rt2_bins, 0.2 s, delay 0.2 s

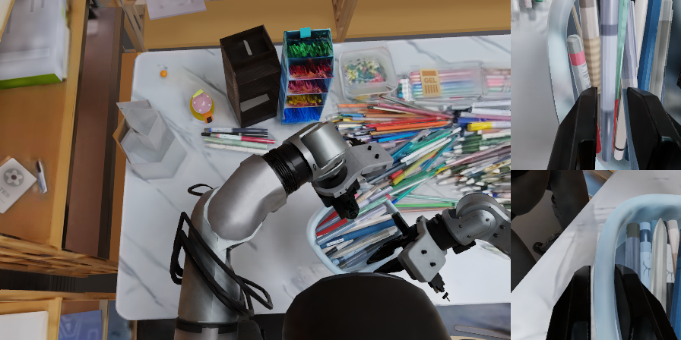R 151 -115 111, -33 70 -63, 83 54 17, 13. L 239 -74 128, -33 -43 -84, -83 -30 47, 19. Camera 104 85 749, 32 0 -95, -2 -100 0

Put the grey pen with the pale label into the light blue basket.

0 127 127 128 128 129 126 180 130 131 141 127 128 128 188
